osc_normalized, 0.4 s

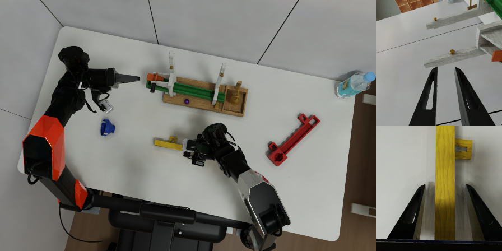R 257 -20 19, -1 71 -70, 100 1 0, 44. L 414 177 240, 24 -97 -11, 21 16 -96, 21. Camera 163 -35 1047, 17 3 -98, 21 -98 1

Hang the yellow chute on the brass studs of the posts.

[0.002, 0.007, -0.004, 0.002, 0.014, -0.002, 0.05, 0.000, 0.000, 0.000, 0.000, 0.000, 0.000, 0.52]
